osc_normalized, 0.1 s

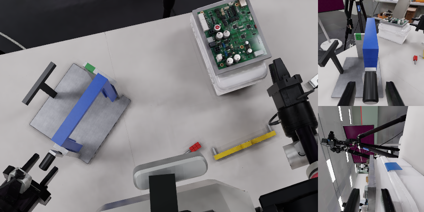R 336 -380 146, 100 9 -1, -1 1 -100, 28. L 212 254 218, 64 -68 -36, -72 -69 0, 43. Camera 124 -9 1177, 17 -4 -98, -23 -97 0

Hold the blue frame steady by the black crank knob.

[0.044, 0.003, -0.001, 0.000, 0.000, 0.000, 0.36, 0.004, -0.007, -0.005, 0.000, 0.000, 0.000, 0.03]
